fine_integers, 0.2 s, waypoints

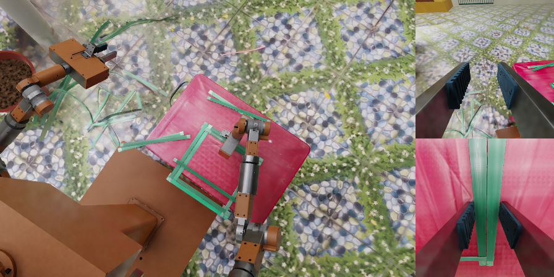R 494 -171 14, 0 0 -100, 100 -2 0, 30. L 486 337 261, 84 -12 -53, -15 -99 -1, 35. Camera 241 -193 1164, 18 10 -98, 53 -85 2
49366,-17072,1408,-22400,-22016,-65,3047,48580,33675,26131,26885,-2040,14893,3461

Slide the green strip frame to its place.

49944,-17399,1639,-22399,-21998,-65,2570,48567,33676,26107,26897,-2053,14884,3397
